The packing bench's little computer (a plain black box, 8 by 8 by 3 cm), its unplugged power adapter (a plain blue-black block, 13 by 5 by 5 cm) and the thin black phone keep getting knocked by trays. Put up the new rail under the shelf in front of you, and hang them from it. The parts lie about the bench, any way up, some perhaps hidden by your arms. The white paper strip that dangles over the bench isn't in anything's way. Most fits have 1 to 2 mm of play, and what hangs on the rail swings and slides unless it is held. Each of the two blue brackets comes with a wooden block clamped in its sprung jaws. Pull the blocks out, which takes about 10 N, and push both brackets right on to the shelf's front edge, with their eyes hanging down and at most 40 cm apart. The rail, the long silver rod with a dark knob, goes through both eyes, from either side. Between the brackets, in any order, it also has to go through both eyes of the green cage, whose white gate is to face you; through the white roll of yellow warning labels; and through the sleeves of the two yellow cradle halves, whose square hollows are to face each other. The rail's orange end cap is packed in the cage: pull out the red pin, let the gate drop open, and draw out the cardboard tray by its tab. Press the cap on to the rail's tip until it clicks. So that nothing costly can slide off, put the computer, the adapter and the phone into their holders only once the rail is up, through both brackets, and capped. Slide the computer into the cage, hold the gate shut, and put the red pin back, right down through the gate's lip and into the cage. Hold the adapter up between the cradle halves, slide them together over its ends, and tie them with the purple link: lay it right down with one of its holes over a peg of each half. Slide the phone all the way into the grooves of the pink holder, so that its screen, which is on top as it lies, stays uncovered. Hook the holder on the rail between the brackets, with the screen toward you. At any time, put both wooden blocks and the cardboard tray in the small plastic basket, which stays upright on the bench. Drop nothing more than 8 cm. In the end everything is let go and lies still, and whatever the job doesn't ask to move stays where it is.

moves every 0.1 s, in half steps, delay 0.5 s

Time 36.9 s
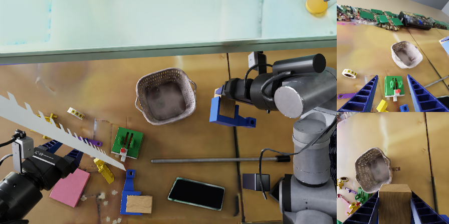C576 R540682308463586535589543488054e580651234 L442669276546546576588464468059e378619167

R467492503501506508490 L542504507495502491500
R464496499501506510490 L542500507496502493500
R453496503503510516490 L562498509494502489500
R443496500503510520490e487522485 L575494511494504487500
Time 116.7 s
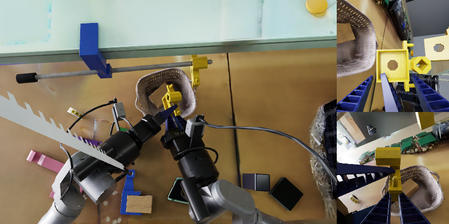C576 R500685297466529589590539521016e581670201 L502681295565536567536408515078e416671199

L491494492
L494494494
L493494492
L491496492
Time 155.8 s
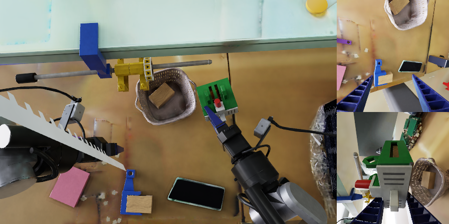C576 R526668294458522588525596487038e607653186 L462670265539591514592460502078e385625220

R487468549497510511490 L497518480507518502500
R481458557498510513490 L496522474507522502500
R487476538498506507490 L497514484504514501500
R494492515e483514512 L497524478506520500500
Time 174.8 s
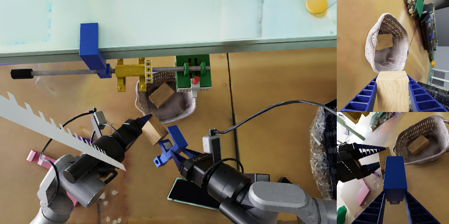C576 R506689269441557557578556526036e611629219 L485695293547560565548421538054e412670198

R543450528503512476490e490470520 L525514549501498497490
R536448526504512480490 L522512547503496497490
R535446524504512480490 L522518535504502505490
R537444523503512478490 L521522525506510513490
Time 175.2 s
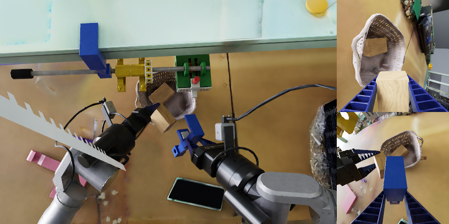C576 R518683276457567561589543516036e611617223 L490697302547557567545419538054e420672204

R536442526504512480490 L520520523507512515490
R536442526507510483490 L516520516508512516490
R536440526507508483490 L513518508508512518490e492486526
R540440525507510483490 L512520504508512518490e491486524
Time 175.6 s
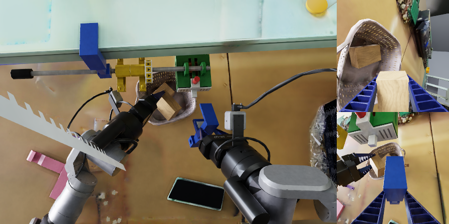C576 R527674281475572564596528507036e609610227 L495700312546555569543418537054e425672210

R526456521507508489490 L509512503506508513490
R523458520508502493490 L509514503504508513490
R532448521509500491490 L510516505506512517490
R536436526514502491490e511482482 L513518506506514517490
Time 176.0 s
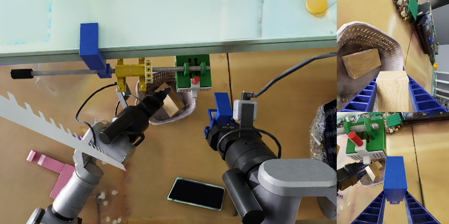C576 R535662285490573567599513499036e606603231 L498704316546557569555421528054e427670216

R525456517509502495490e507490489 L508512506506510511490
R525460517509500497490 L508512504506508513490
R528446522516496497490 L508518506506510517490
R532434525518496498490 L515520506506514519490
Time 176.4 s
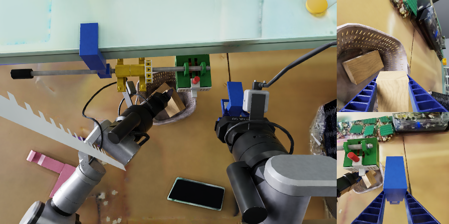C576 R541652289499570571600505497036e605598231 L500707317544558568565427520054e426668219

R522458514512496498490 L511512503506510513490
R522460514512496498490 L509512503506508511490
R527446518515494499490 L512516504507512515490
R531436523518494498490 L515518506508514518490
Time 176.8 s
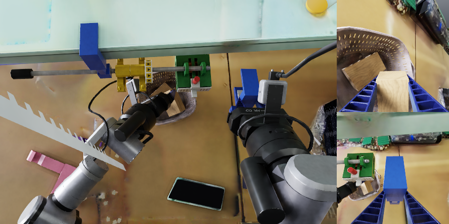C576 R547642293501564577600501497036e608594227 L501710318543560568574433512054e427667222

R525458517512498498490 L509512503504508513490
R511484507 L506506500501504504514
R503498503 L502502499501502502513
L500502500500500500511
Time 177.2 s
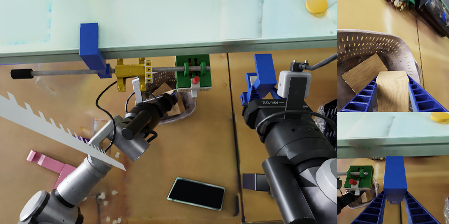C576 R552631297499556583600500501036e612590219 L503713319542561567581441503054e429665225

hold
hold
hold
hold
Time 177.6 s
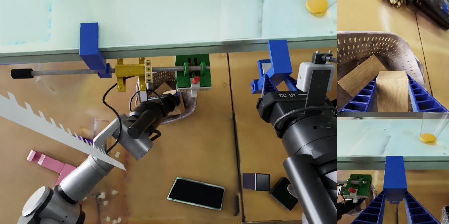C576 R555624300498550587600499503036e615588212 L505715320541562567585447497059e430664227

L492490494494490487500
L486476490487482475500
L482468491488480470500
L482466491489480472500
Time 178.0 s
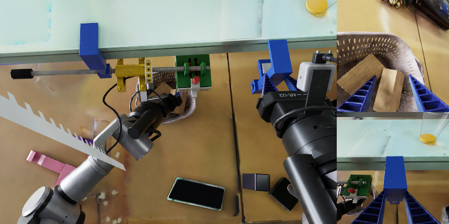C576 R555624300498550587600499503036e615588212 L505715320542562567585447497066e430664227

L482470489488478470500
L484468491488478470500
L485468488488480470500
L485466488488480470500
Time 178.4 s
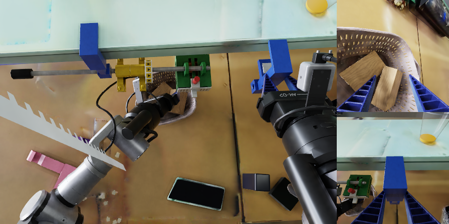C576 R555624300498550587600499503036e615588212 L503712319543561567577437507066e428666224

L477468470488484477500
L471466451490488482500
L479476463494494489500
L482482460497500497500
